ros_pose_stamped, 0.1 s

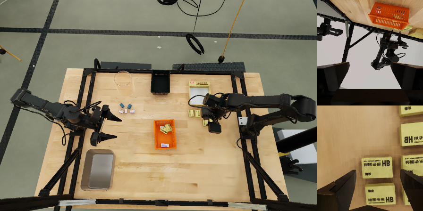R 47 -242 35, -5 25 -97, 100 -6 -7, 50. L -57 211 201, -15 -97 -21, 96 -10 -25, 80. Camera -295 25 1009, 40 0 -92, 2 -100 0
right_pose: {position: {x: 0.0468, y: -0.2422, z: 0.0351}, orientation: {x: -0.725, y: -0.676, z: -0.065, w: 0.109}}
right_gripper: {position: 0.0498}
left_pose: {position: {x: -0.0569, y: 0.2111, z: 0.2005}, orientation: {x: 0.519, y: 0.577, z: -0.528, w: 0.344}}
left_gripper: {position: 0.0798}

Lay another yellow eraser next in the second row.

right_pose: {position: {x: 0.0469, y: -0.2401, z: 0.0365}, orientation: {x: -0.723, y: -0.679, z: -0.066, w: 0.109}}
right_gripper: {position: 0.0506}
left_pose: {position: {x: -0.0572, y: 0.2111, z: 0.2006}, orientation: {x: 0.519, y: 0.577, z: -0.529, w: 0.344}}
